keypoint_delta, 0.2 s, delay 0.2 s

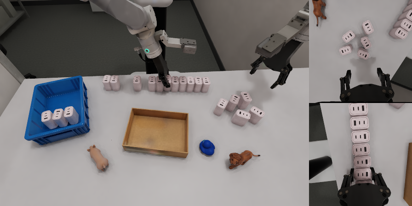R 46 463 472, 35 94 -2, -7 0 -100, 44. L 353 377 389, -14 99 -9, -51 0 86, 72. Camera 510, -1 79 61, 100 2 0

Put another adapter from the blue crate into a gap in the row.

R499503498500500490501500510 L500500500500500500500500500
